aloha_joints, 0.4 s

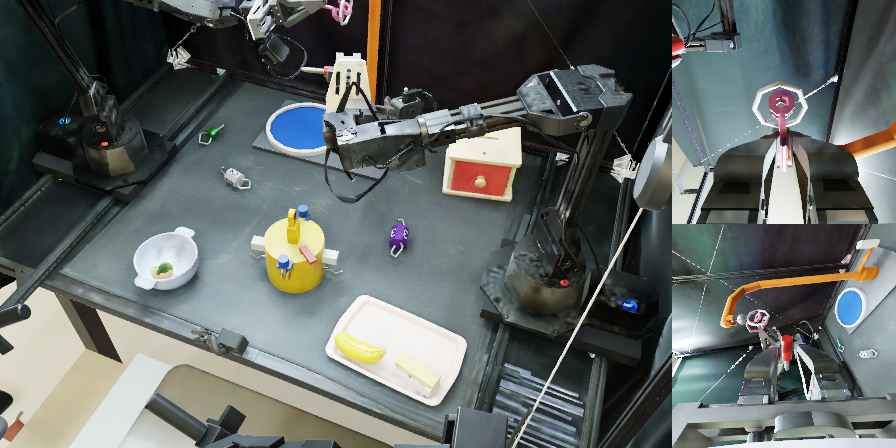R joints 29 0 9 -82 95 -165, 16 -63 385, 91 40 -12, -13 1 -99, 16. L joints 26 -15 32 37 -36 144, 126 22 438, 7 -98 21, 100 7 0, 4. Camera -772 -386 948, 62 26 -74, 39 -92 0
[0.449, -0.263, 0.554, 0.651, -0.621, 2.517, 0.06, 0.512, 0.006, 0.163, -1.432, 1.656, -2.879, 0.26]

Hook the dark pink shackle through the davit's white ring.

[0.430, -0.216, 0.564, 0.592, -0.650, 2.581, 0.00, 0.512, 0.006, 0.163, -1.432, 1.656, -2.879, 0.00]
